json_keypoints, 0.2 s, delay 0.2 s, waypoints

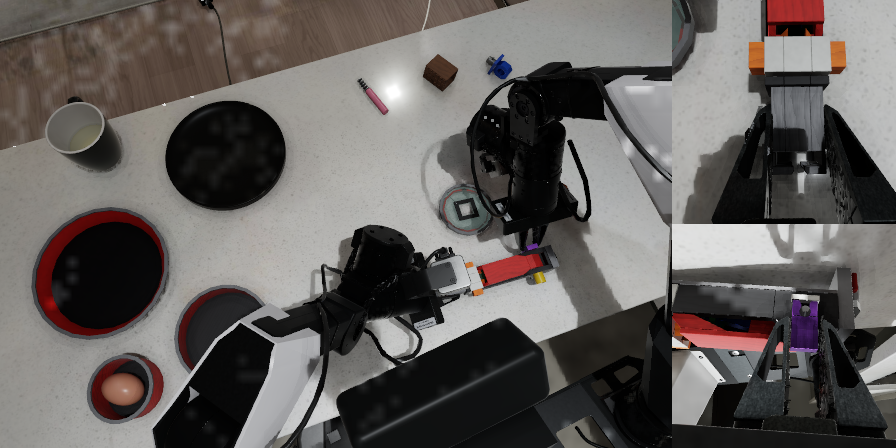R 245 -292 59, -50 -3 -87, -15 -98 12, 16. L 239 -162 23, -12 -81 -57, -99 16 -1, 28. Camera 186 51 718, 29 -13 -95, -41 -91 0
{"right": {"points": [305.1, -288.3, 162.7, 247.7, -274.2, 56.7, 242.2, -309.1, 61.0]}, "left": {"points": [253.5, -64.4, 91.8, 214.9, -158.0, 23.0, 262.2, -165.7, 23.7]}}

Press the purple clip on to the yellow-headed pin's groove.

{"right": {"points": [306.0, -288.8, 161.9, 248.5, -270.1, 55.9, 241.4, -313.5, 61.3]}, "left": {"points": [253.9, -63.8, 90.9, 228.6, -158.9, 21.5, 248.3, -162.1, 21.6]}}
